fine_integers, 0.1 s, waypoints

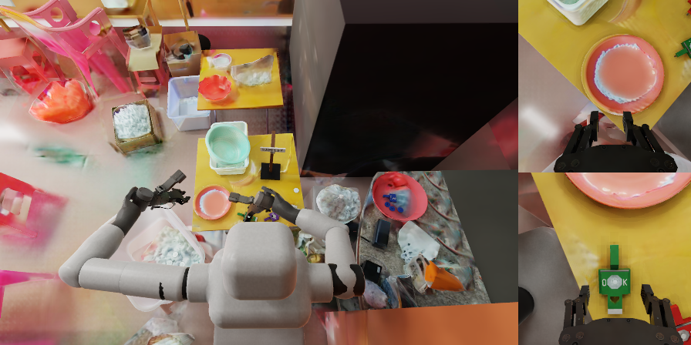R 376 54 62, 10 32 -94, 95 -30 0, 63. L 424 337 205, 40 -41 -82, -72 -70 0, 30. Camera -83 4 1414, 46 -1 -89, -2 -100 0
37641,5400,6175,-23506,-17225,-4012,6322,42440,33682,20468,25714,-10895,8090,2985

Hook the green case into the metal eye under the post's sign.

37741,5411,5895,-23404,-17259,-4123,6370,42454,33675,20491,25697,-10863,8099,2978
